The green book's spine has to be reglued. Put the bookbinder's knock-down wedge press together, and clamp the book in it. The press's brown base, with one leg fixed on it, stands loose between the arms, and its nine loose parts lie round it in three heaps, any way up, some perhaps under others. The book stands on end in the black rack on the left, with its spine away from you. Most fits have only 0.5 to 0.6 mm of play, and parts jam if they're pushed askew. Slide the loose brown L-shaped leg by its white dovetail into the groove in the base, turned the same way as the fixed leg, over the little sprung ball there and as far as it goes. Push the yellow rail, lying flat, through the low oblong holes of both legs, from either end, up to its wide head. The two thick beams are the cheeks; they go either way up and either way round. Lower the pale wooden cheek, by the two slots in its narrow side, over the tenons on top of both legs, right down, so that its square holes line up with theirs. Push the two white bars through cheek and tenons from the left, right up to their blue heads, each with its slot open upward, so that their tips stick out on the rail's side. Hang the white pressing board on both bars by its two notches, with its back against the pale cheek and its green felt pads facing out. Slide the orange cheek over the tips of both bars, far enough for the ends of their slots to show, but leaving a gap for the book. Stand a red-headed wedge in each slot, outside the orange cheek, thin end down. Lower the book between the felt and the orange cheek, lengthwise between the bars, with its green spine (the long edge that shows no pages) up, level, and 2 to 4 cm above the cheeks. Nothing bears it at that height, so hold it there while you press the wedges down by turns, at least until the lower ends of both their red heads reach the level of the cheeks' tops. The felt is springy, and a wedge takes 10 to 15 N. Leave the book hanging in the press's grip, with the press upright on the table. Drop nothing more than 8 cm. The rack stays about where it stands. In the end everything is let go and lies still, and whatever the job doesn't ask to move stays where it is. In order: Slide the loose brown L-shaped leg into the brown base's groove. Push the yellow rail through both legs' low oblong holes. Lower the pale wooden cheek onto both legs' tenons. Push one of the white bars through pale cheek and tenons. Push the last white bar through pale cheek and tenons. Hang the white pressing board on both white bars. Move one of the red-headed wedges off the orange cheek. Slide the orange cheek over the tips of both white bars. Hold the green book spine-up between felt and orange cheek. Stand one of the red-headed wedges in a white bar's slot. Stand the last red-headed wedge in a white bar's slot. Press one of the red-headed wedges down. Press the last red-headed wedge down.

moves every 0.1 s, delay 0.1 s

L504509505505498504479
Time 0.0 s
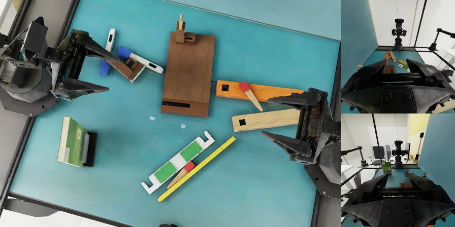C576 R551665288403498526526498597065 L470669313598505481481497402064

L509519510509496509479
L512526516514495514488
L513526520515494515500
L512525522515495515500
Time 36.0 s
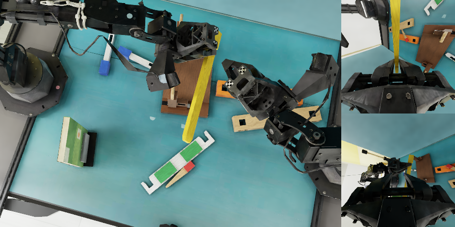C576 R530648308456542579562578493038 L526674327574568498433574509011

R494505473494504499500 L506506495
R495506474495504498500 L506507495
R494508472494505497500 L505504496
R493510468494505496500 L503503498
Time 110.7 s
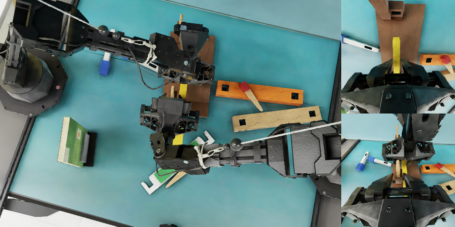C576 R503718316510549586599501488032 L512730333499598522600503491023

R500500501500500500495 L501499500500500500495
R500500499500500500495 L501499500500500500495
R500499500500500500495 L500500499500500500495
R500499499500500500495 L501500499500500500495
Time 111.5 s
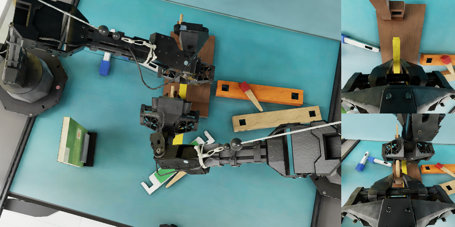C576 R503718316510549586599501488024 L512730333499598522600503491019

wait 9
L500500501
L500500501
L500501503499500500500
L500501503
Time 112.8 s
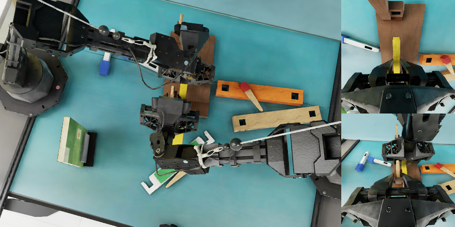C576 R503718316511549586599501487024 L512729333499598522599503490019

L501501506
L500501507
L501501509
L500501509
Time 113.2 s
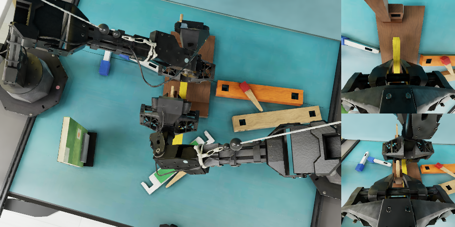C576 R503718316511549586599501487024 L512730335499598522599503490019

L501501508499499499500
L501502509
L501501509
L500501509
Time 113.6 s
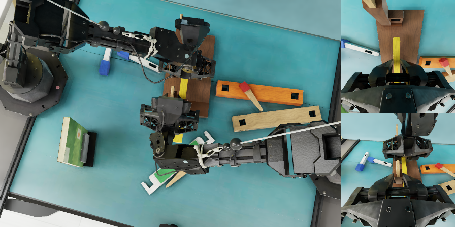C576 R503718316511549586599501487024 L512730337500598521599503490019

L500501509
L501500509
L501500508
L500501509
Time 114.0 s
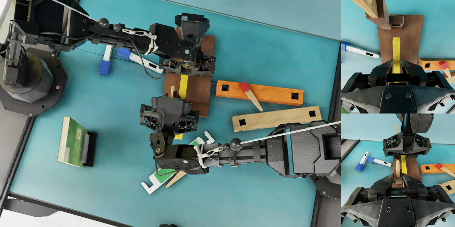C576 R503718316511549586599501487024 L513730339500598521600502490019

L501501508
L501501508
L502501509
L502502509
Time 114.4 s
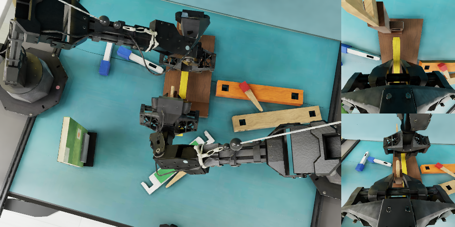C576 R503718316511549586599501488024 L513730342500598521599503490019

L501502507
L500501506
L500501504
L500501502
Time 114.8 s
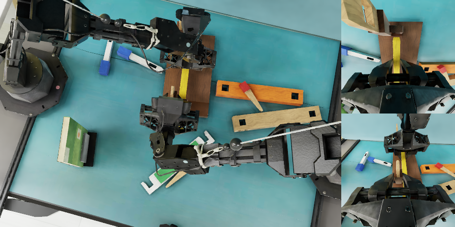C576 R503718316511549586599501487024 L513730343500598521600503490019

hold
hold
hold
L500501502
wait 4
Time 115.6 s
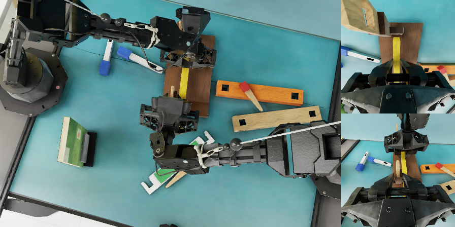C576 R503718316511549586599501488024 L513730344499598521600502491019

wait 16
L500500502
L501499503
L500500504
L500500506
L500500507
L500500507
L500501506
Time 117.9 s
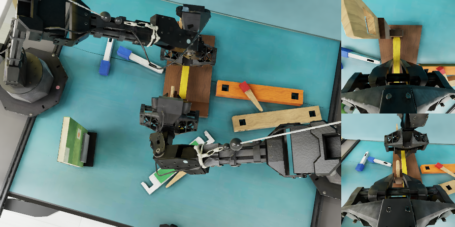C576 R503718316511549586599501488024 L513730346500598521600502491019

L500501506
L500501507
L500500507
L501501509
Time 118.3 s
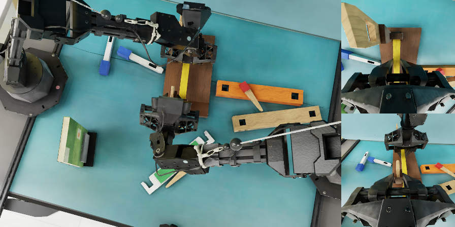C576 R503718316511549586599501488024 L514730347500598521600502491019

L500501509
L501501512
L500500500
L500500500500500500500
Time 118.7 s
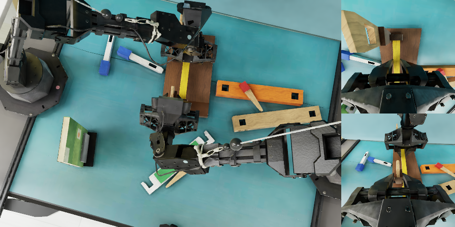C576 R503718316511549586599501488024 L514730348499598520599503490019

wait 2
L500500502
L500500503
L500500504
L500500505500499499500
L500500507
L501499510
L501500512
L501500514
L502499517
L501500518
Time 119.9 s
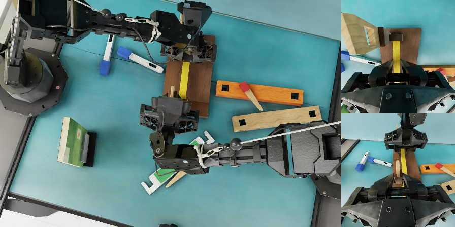C576 R503718316511549586599501487024 L514730348499598520599503489019

L502500517
L502500511
L501500503
hold
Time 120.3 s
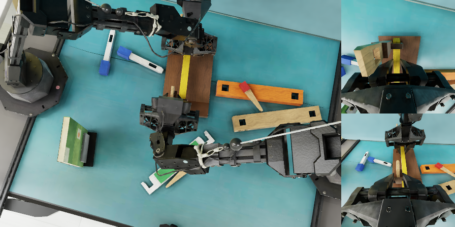C576 R503718316511549586599501487024 L514730353500598520600502491019

hold
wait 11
R500500500499500500515 L499500500500500500515
R500500500500500501515 L500500500500500500515
R500500500500500500509 L499500500500500500509
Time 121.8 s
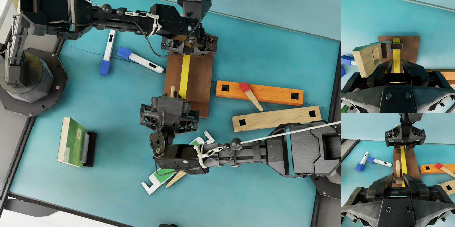C576 R503718316510549586599501488033 L514730353500598520600502490028

hold
hold
hold
hold
hold
hold
hold
L498501499
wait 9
L501498501
hold
hold
hold
hold
hold
hold
hold
R499495491500500500526 L500490498
